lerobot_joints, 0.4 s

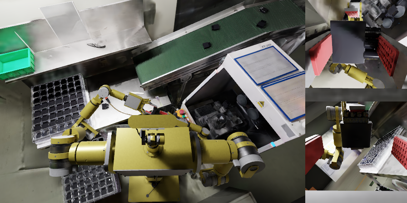R joints -116 97 -103 97 -79 65 -67, 320 -49 287, 31 92 23, 68 -5 -73, 82. L joints -114 -82 131 -106 -77 75 -86, 342 -6 307, -24 -89 -40, 63 -45 63, 53. Camera -146 -1 1341, 47 0 -88, -1 -100 -1
{"right_j1.pos": -116.2, "right_j2.pos": 96.9, "right_j3.pos": -103.4, "right_j4.pos": 96.9, "right_j5.pos": -78.8, "right_j6.pos": 65.1, "right_j7.pos": -67.3, "right_grip.pos": 99, "left_j1.pos": -113.7, "left_j2.pos": -81.6, "left_j3.pos": 131.1, "left_j4.pos": -105.8, "left_j5.pos": -77.0, "left_j6.pos": 74.7, "left_j7.pos": -85.7, "left_grip.pos": 64}

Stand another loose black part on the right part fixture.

{"right_j1.pos": -114.5, "right_j2.pos": 99.4, "right_j3.pos": -106.2, "right_j4.pos": 96.5, "right_j5.pos": -81.8, "right_j6.pos": 62.0, "right_j7.pos": -65.6, "right_grip.pos": 100, "left_j1.pos": -113.7, "left_j2.pos": -81.6, "left_j3.pos": 131.1, "left_j4.pos": -105.8, "left_j5.pos": -77.0, "left_j6.pos": 74.7, "left_j7.pos": -85.7, "left_grip.pos": 14}
